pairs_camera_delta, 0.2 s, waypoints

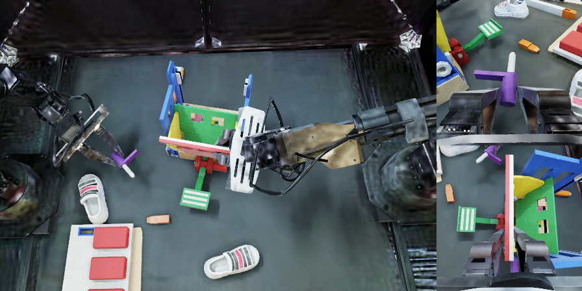R 6 9 694, -44 4 90, 18 -98 13, 11. L -242 28 820, 70 65 29, -65 75 -12, 17. Camera 837, -1 -39 -92

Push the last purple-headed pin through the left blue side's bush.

R: position x=+1 y=+0 z=+0 rotation rx=+0.5 ry=+0.1 rz=+0.0 grip=-11 | L: position x=+3 y=-77 z=-8 rotation rx=+15.1 ry=+0.8 rz=-31.4 grip=-17
